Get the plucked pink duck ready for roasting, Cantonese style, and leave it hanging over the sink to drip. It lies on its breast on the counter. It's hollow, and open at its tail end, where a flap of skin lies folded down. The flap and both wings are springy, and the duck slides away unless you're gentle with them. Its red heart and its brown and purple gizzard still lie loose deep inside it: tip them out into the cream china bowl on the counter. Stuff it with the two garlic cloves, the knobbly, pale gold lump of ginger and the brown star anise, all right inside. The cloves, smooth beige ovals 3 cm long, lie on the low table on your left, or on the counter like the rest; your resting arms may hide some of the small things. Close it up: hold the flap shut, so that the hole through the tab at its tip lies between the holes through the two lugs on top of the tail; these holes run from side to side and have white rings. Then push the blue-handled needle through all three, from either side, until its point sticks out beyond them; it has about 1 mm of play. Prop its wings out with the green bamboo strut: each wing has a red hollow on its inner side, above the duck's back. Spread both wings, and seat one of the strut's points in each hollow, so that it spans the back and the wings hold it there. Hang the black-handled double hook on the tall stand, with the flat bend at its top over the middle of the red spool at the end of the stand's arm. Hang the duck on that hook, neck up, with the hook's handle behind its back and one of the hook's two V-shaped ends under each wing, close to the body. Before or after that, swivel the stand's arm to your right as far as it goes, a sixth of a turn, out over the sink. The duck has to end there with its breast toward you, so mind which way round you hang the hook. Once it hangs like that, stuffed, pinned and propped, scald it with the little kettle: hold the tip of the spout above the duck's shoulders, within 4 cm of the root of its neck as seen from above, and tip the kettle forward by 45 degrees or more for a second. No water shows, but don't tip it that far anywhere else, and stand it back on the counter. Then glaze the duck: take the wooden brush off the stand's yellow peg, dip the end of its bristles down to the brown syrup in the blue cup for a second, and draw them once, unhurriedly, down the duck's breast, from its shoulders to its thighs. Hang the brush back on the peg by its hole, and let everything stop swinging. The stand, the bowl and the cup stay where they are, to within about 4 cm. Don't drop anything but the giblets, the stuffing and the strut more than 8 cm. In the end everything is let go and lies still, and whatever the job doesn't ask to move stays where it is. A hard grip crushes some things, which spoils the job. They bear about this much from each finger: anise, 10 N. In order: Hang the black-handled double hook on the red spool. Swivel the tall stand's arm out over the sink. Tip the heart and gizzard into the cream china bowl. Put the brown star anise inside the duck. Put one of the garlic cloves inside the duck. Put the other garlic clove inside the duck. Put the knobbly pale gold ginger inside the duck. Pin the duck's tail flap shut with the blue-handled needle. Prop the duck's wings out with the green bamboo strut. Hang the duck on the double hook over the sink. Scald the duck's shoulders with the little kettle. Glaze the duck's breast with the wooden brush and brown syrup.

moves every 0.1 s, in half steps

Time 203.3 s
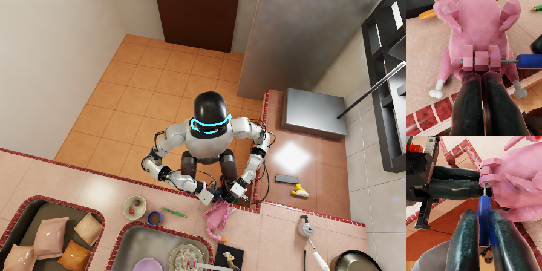C565 R518744285580555475448543426007e442717315 L527751278444547432422499563000e570723351

R513500492
R509500495
R509498493
R511498492
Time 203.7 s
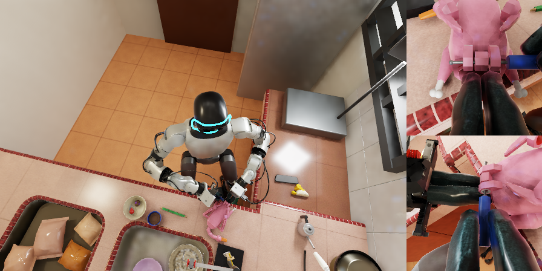C565 R520744284580555476448543426007e443718313 L527751278444547432422499563000e570723351

R511498494
R506500499
hold
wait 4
L508500511
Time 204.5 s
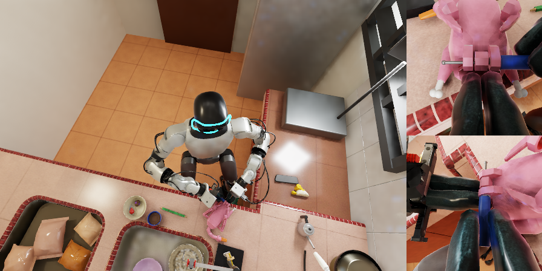C565 R521744283580555476447543427007e445718312 L527751278444547432422499563000e571723351

L517500523
R502498500500500500514 L522494528
R502498500500500500514 L521488523
R500498500500502500510 L512480514495500503500
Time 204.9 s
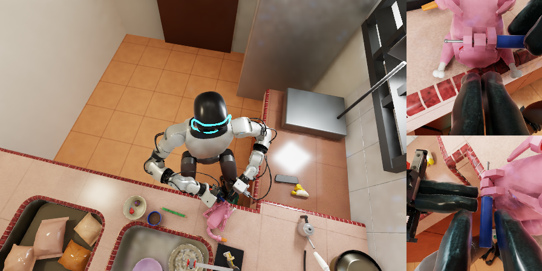C565 R521744283580555476448543426019e444718312 L530751283445548432422499563000e572721356

L505474505495498503500
R479490507 L500470498495498503500
R459482514 L499474496
R442472512491498503500 L499474494498498502500
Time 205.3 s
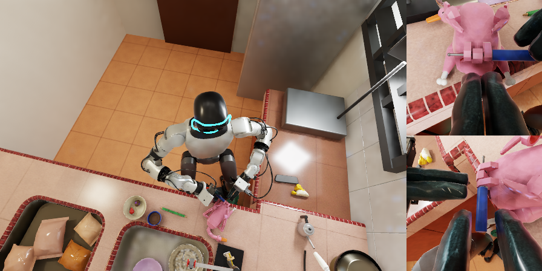C565 R517743284579556475447543427019e442717314 L530747283444545430422500563000e573720357

R439466505481494503500 L497470493
R439470491471490508511 L495462491498500502525
R445472478462490511511 L494458489497500504525
R438478467461490514506 L497472493498500502517
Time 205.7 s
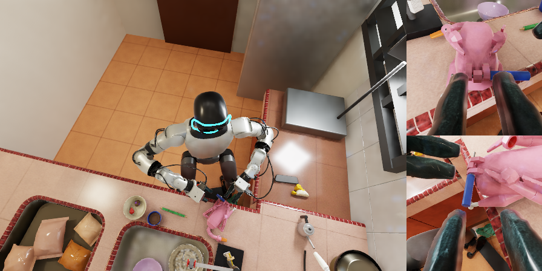C565 R505738284578556471450528418029e433708319 L529740281443542429422500563023e574719355

R429484463463488517500 L500488498
R446490470472492514500
R444496471482492513500
R433504472490490515500
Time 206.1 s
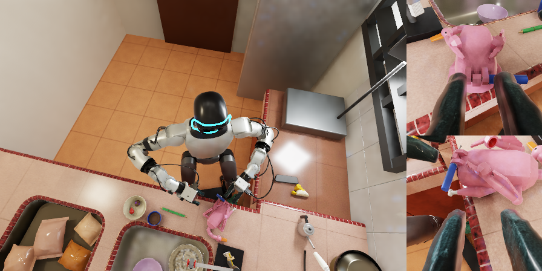C565 R496737280575558470455513412030e428702322 L528739281443541429422500563024e574719354

R414510465493490519500
R441506473494494513500
R439508475494496513500
R429510475496494516500
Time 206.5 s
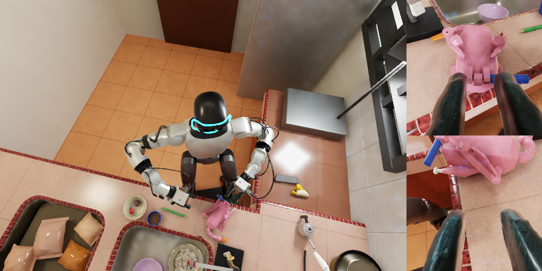C565 R485738277573563473459508409030e427697323 L529739281443542429422500562024e574719354

R412514469497492520500
R437508474496494514500
R437510476498494516500
R429512477497492518500
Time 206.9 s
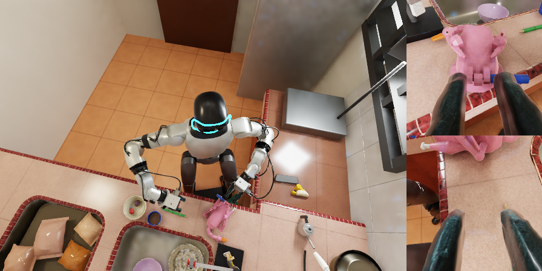C565 R476740274570568477464506407030e427696324 L529739281443542429422500562024e574719354

R419514474497492520500
R433510478498494516500
R452520483498498512500
R466528487499500510500
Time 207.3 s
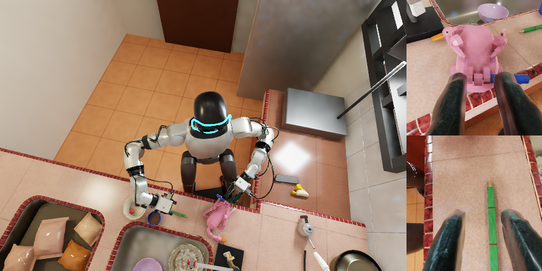C565 R466743271566573480468503405030e427696322 L529739281443542429422500562024e574719354

R471532490497500508500
R475526490497500508500
R479520491497500506500
R479518491499500506500
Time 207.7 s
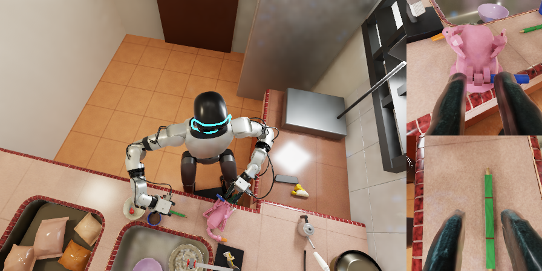C565 R464748270565574481469503405030e428699321 L529739281443542429422500562024e574719354

R481516491497500506500
R481514491497502506500
R481514493497502506500
R483512493499502506500
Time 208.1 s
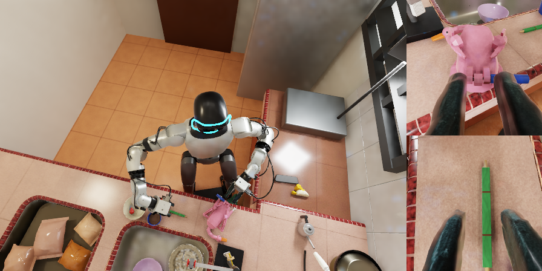C565 R463750270564575481470502405030e429701321 L529739281443542429422500562024e574719354

R485506494
R487502494
R488500496
R490500497
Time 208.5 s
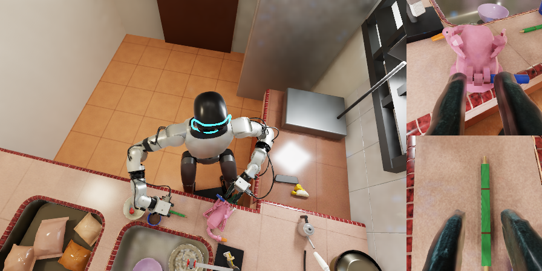C565 R462751270563575481470502405030e429701320 L529739281443542429422500562024e574719354

R490498497
R490498497
R492498497
R494498497
R496500497
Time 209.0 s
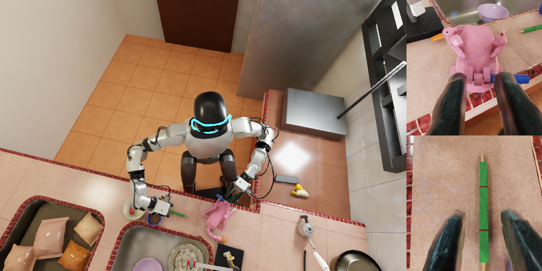C565 R462751269562576481469501405030e429701320 L529739281443542429422500562024e574719354

hold
hold
hold
hold
R509512497
